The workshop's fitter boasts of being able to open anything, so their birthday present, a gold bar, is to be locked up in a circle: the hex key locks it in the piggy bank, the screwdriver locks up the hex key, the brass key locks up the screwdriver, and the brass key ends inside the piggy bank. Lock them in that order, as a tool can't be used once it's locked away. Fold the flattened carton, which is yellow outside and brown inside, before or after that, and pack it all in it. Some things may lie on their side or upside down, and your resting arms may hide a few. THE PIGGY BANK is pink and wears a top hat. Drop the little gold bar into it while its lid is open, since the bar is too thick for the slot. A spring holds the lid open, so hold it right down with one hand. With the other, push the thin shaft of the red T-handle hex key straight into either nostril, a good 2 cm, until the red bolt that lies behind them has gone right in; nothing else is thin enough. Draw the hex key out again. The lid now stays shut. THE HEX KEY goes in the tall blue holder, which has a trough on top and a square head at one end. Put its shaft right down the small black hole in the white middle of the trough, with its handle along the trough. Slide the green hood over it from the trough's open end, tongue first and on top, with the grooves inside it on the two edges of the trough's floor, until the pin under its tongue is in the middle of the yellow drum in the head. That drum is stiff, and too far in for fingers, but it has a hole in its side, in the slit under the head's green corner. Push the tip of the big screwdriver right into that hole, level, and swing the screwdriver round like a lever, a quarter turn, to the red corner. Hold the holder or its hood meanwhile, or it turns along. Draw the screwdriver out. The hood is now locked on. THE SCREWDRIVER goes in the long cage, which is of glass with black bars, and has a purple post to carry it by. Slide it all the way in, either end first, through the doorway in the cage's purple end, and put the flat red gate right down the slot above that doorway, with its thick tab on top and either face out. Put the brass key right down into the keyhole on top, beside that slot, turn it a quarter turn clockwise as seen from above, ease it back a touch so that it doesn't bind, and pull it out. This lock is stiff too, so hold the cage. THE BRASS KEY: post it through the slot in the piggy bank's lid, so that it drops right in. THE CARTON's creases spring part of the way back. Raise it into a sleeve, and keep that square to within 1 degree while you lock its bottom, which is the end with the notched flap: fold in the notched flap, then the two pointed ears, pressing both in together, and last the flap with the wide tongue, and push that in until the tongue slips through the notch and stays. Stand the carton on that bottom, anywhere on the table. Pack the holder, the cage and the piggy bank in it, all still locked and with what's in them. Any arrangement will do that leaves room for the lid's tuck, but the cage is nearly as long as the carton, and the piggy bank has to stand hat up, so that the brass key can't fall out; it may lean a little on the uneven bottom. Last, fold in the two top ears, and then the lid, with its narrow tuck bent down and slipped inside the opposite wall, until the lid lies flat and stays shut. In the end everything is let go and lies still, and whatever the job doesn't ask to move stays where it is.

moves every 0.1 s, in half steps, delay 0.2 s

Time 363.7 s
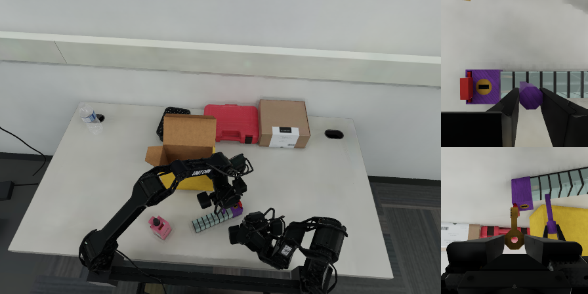C557 R533747333484559579402498481026 L509757346510595472409497459018

L472452502500482500490
L460440501500474500490
L448432500500468498490
L438432503500464498490
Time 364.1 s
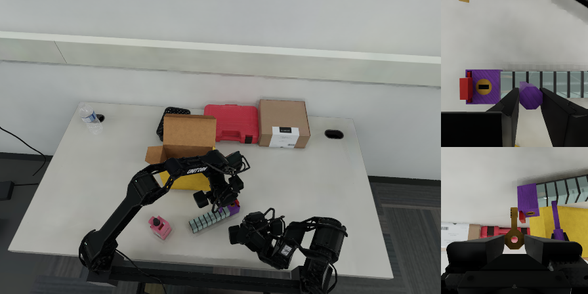C557 R533747333484559579402498481026 L504750346512596473414496450018

L434430503500460498490
L436428501500460500490
L436430501500460500490
L436428501500460498490
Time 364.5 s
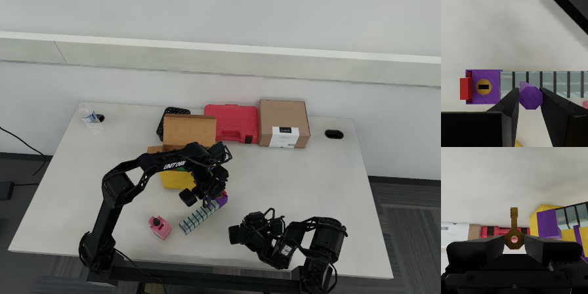C557 R533747333484559579402498481026 L490734347519596478432497426018

L434430499498460498490
L436428501500462498490
L436428501500462500490
L434430501500462500490
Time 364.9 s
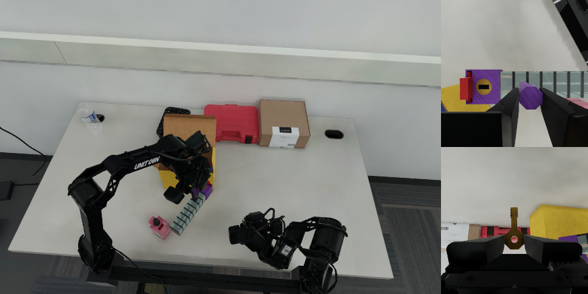C557 R533747333484559579402498481026 L477720347525596485455497411018

L438440503500460498490
L442450507500460498490
L455466518500460500490
L466480523500462500490
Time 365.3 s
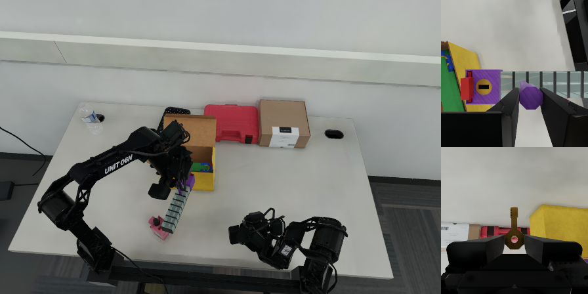C557 R533747333484559579402498481026 L466709348528596491478498402018

L474488530500462498490
L481490534500460498490
L487486533500460498490
L489480533500460498490
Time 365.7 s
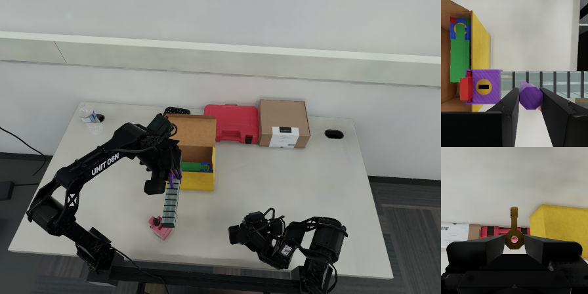C557 R533747333484559579402498481026 L460706354529596499505497400018

L489480535500460498490
L489482535500460498490
L489482533502462498490
L489480533500462498490
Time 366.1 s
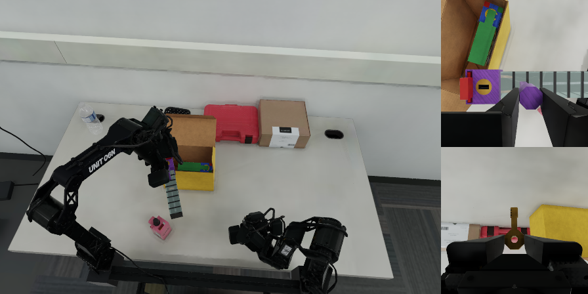C557 R533747333484559579402498481026 L458703360528596507532497405018

L489480535500460500490
L489480535500460500490
L487482533500462498490
L489482533500462498490
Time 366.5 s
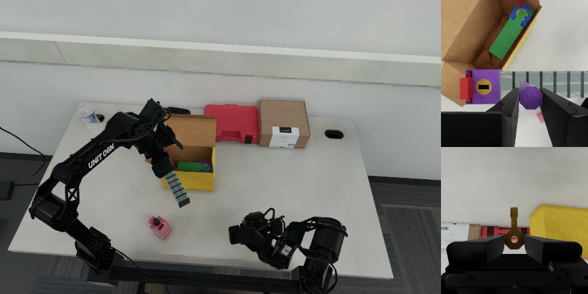C557 R533747333484559579402498481026 L456700367524596515557498418018

L491484535500460498490
L493486539502460498490
L498494548502460498490
L501502558500460500490
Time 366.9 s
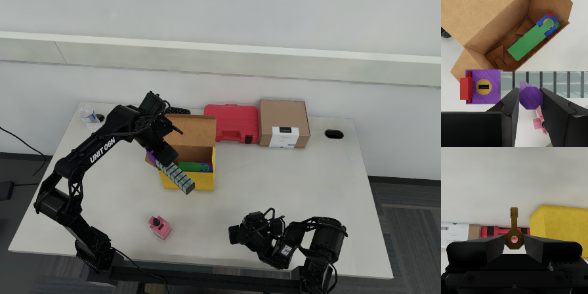C557 R533747333484559579402498481026 L454698374519596521577498436018

L507510566500460498490
L510512571502462498490
L507506544502478498490
L507504542502478500490
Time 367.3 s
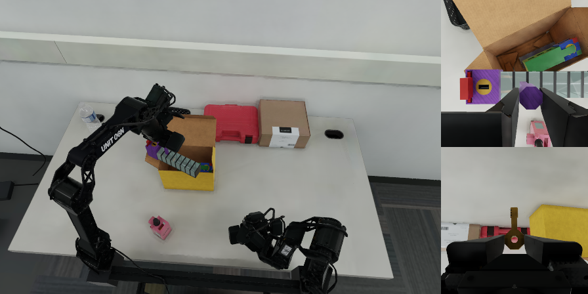C557 R533747333484559579402498481026 L455700387512596526592498461018

L508508546500476500490
L508508546500476498490
L509510533500478498490
L512510527500480500490
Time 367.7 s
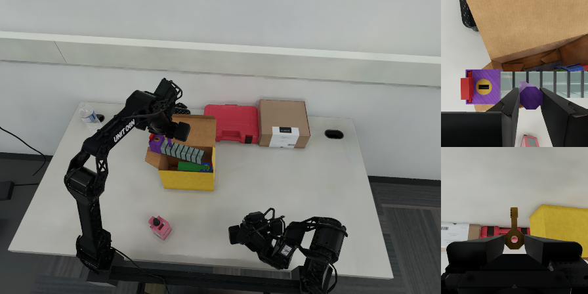C557 R533747333484559579402498481026 L457702394509596527597498474018

L512510523502482500490
L511508517502486500490
L507502511502492498490
L507502508500494498490
